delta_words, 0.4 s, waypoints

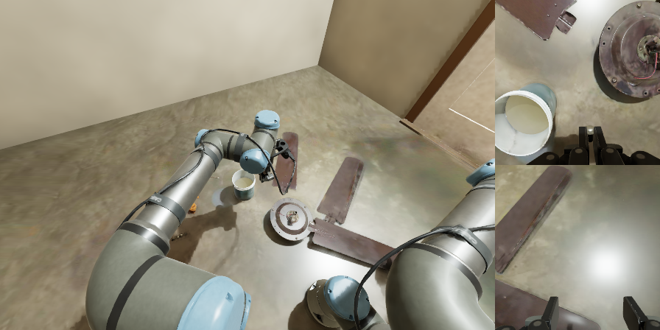R 709 591 292, 2 90 43, 100 0 -4, 64. L 48 682 476, 1 100 0, 43 -1 -90, 9. Camera 944, -2 78 63, 100 2 0

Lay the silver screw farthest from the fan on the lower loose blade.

R right 0 tipaway 0 close 1 L right 144 down 34 away 78 cw 1 close 8
